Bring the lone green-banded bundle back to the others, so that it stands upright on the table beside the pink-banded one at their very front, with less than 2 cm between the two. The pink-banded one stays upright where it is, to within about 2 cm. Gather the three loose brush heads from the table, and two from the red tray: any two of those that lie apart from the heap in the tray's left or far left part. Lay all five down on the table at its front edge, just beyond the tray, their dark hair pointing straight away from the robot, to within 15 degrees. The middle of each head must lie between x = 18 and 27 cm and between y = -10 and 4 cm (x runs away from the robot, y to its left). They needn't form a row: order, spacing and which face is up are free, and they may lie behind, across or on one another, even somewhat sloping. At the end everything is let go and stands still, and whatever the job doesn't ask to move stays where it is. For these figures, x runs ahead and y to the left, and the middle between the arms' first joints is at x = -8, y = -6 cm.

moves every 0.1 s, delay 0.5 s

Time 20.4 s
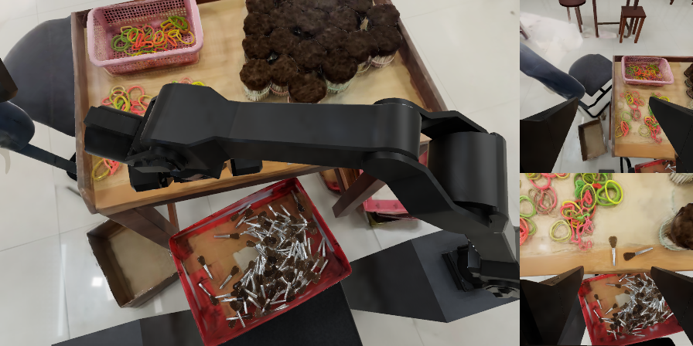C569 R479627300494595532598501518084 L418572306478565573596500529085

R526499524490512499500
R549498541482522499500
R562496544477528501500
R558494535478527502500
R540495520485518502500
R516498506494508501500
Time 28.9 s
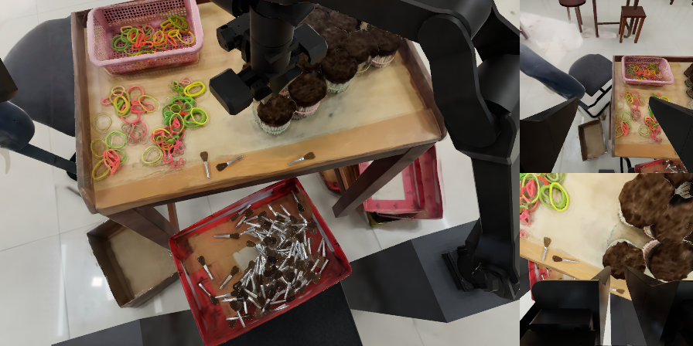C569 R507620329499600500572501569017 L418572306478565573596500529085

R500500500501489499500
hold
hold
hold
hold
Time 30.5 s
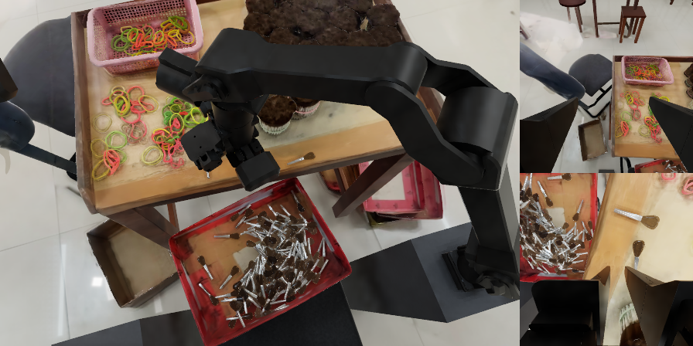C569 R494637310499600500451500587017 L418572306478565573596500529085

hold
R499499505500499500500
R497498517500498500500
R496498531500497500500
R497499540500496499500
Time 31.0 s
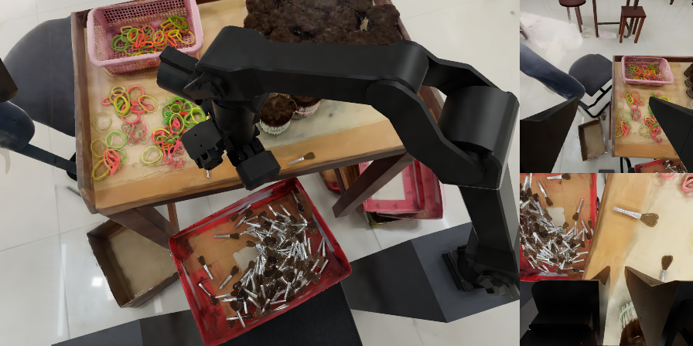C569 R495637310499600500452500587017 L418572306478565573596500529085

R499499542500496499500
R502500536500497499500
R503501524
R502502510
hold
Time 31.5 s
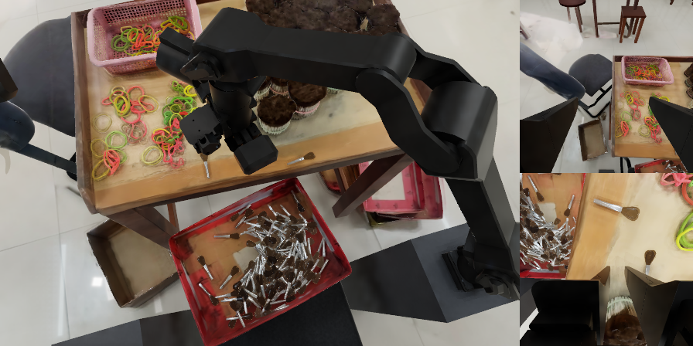C569 R493637319499600500449499586018 L418572306478565573596500529085

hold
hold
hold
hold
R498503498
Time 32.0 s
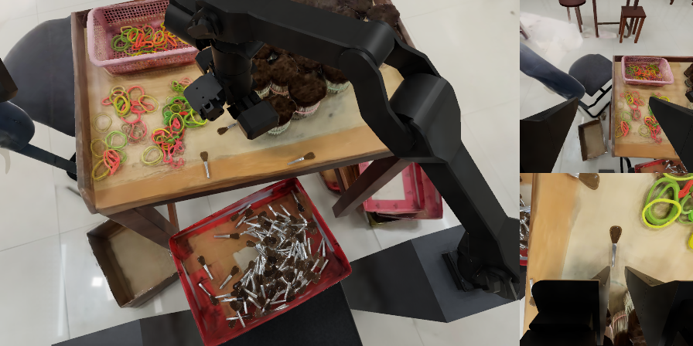C569 R494637331499600499446500584018 L418572306478565573596500529085

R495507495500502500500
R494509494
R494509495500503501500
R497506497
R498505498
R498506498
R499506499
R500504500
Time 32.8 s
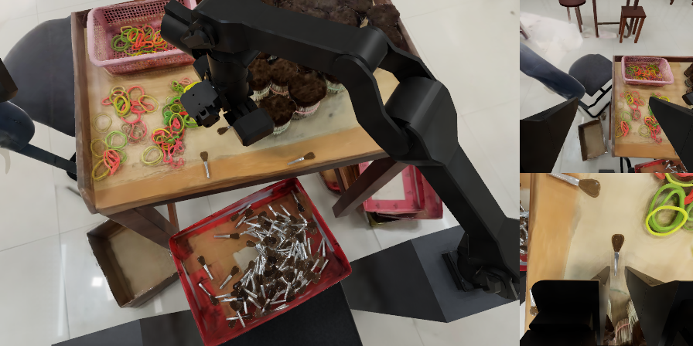C569 R492639329499600499448500585018 L418572306478565573596500529085

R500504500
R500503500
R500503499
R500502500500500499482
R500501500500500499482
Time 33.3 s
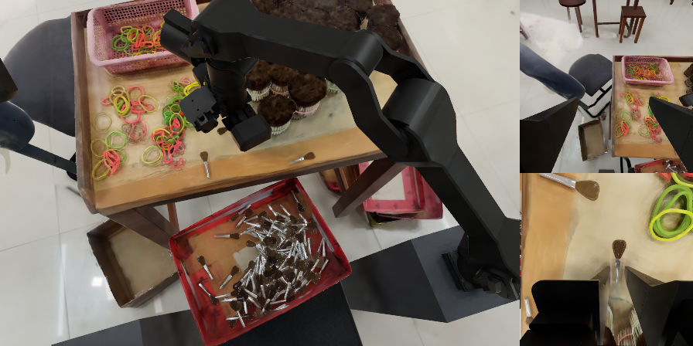C569 R491642329499600500449499586018 L418572306478565573596500529085

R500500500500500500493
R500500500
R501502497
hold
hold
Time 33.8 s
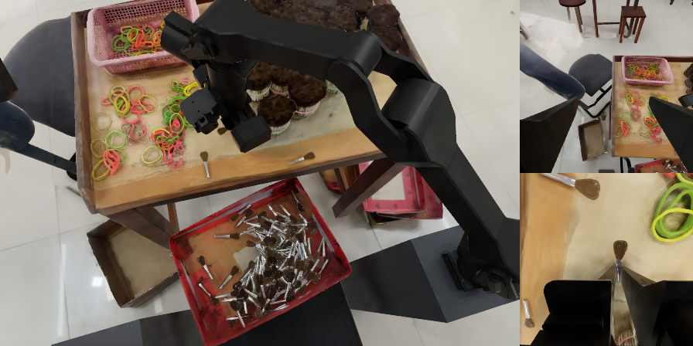C569 R491643328499600499449500586005 L418572306478565573596500529085

hold
R500498501
R499495502499499499498
R500491503
R502489502
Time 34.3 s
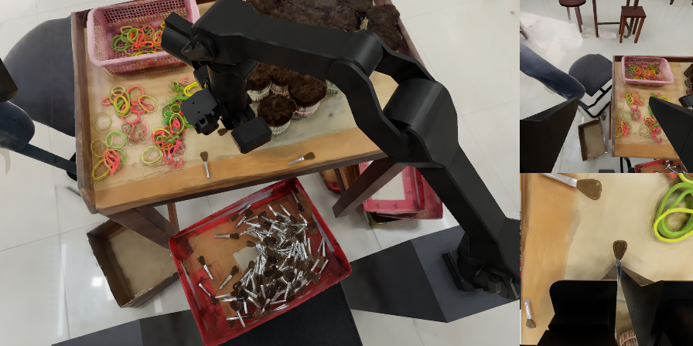C569 R491643328499600500449500586002 L418572306478565573596500529085

R504489502
R504488502
R502492501500523501498
R500497500499547501498
R500500500499560501498
R500500500499559501498
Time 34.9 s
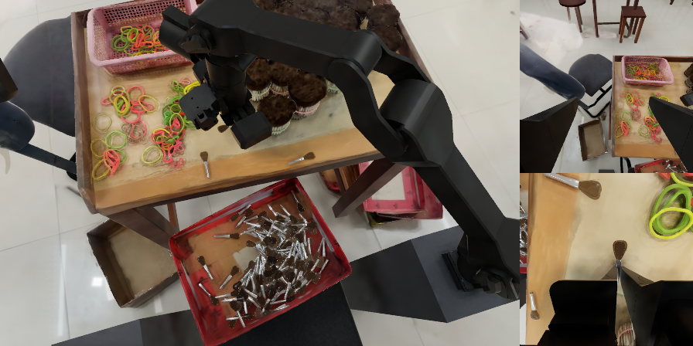C569 R492640329500600499449501586002 L418572306478565573596500529085

R500500500498558501498
R499499500499558502498
R500499501499559501498
R500500500499559501498
R500499500499535501498
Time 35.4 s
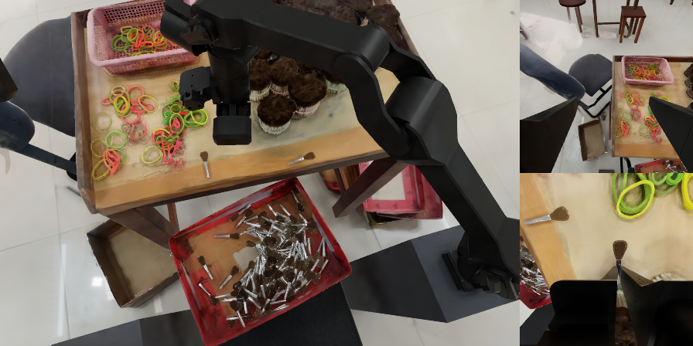C569 R492637329500600499508501600002 L418572306478565573596500529085

R500500500499512500498
hold
hold
hold
hold
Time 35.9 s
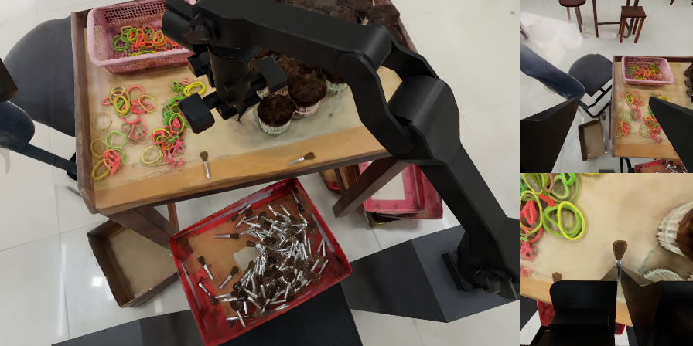C569 R492637329499600499587501549002 L418572306478565573596500529085

R500500495
R498500484500504500498
R497501470500509500498
R498501460500512500498
R502502459500512500498
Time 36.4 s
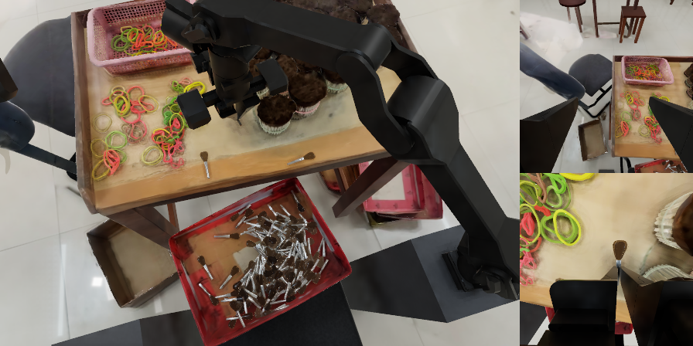C569 R492637329499600499589501545002 L418572306478565573596500529085

R505502464500510500498
R504501476500507500498
R502500491500503500498
R500499498
hold
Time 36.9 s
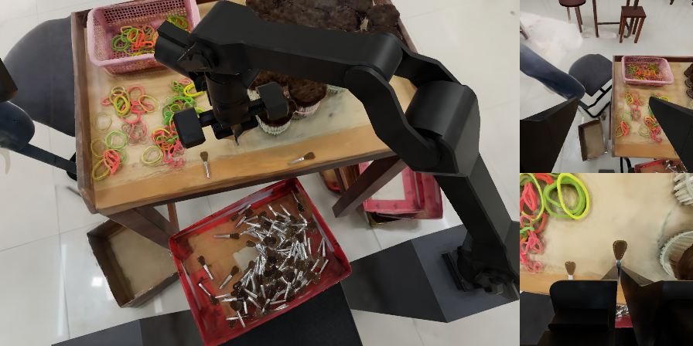C569 R492637317499600499594501534002 L418572306478565573596500529085

hold
hold
R500504500
R500508500
R500509500
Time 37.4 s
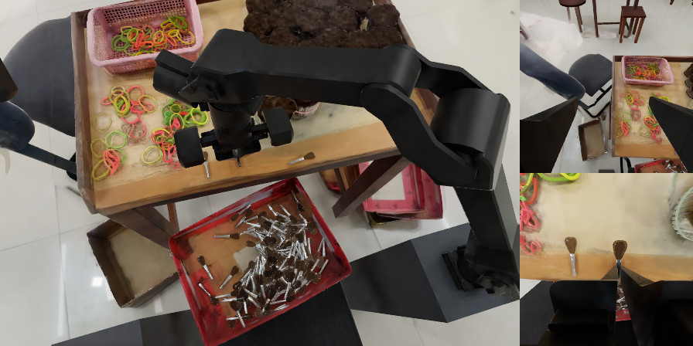C569 R493638309500600499596501526002 L418572306478565573596500529085

R500505501
R501505500
R500505500
R500504500500500500514
R500503500500500500512
R501500500500500500510
R501498500
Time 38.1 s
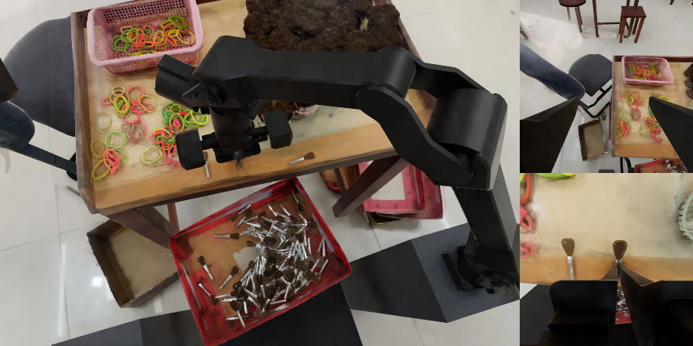C569 R493640309499600499596501526002 L418572306478565573596500529085

R500493500
R500489500
R500487500500500500507
R500487500500500500507
R500492500500524500505
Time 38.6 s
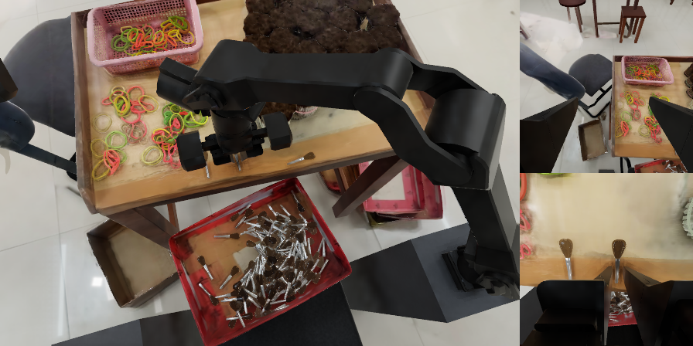C569 R493642309499600499596501526013 L418572306478565573596500529085

R500497500499547501500
R500500500499560501500
R501500500498559501500
R500499501499535500500
R500500500499512500500
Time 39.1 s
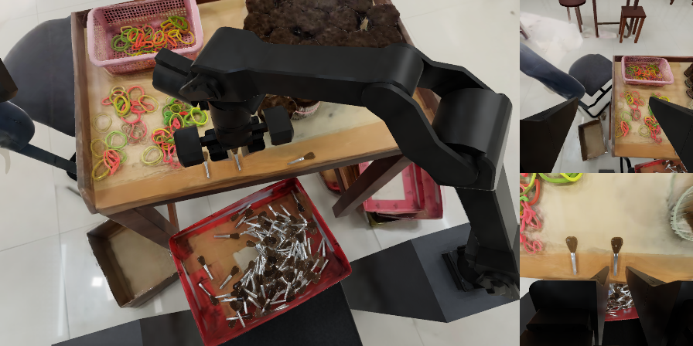C569 R493637309499600499597501523020 L418572306478565573596500529085

hold
hold
hold
hold
R503500501500502500500
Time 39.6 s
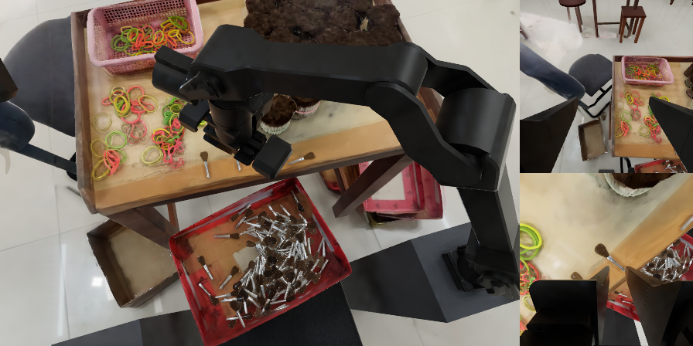C569 R493636309500600500584500446020 L418572306478565573596500529085

R512500502500509500500
R524500502500518500500
R534500501500526501500
R540502499500529501500
R542504497499530500500
R540506496499528500500
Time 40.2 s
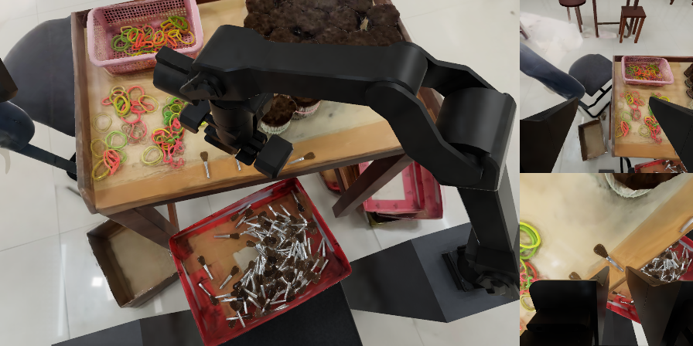C569 R494636309500600500584500446020 L418572306478565573596500529085

R533505495500523501500
R521503496500514500500
R509501498500506500500
hold
hold
